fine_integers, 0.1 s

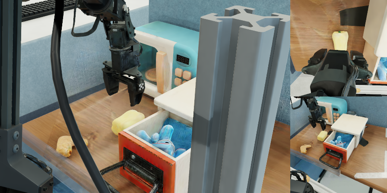R 298 149 85, -1 1 -100, 4 -100 -1, 50. Camera -95 -305 403, 62 62 -47, 71 -71 0
29754,14938,8530,-31297,-626,124,5040

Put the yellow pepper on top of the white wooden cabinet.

29983,14759,7673,-31377,-597,83,5040
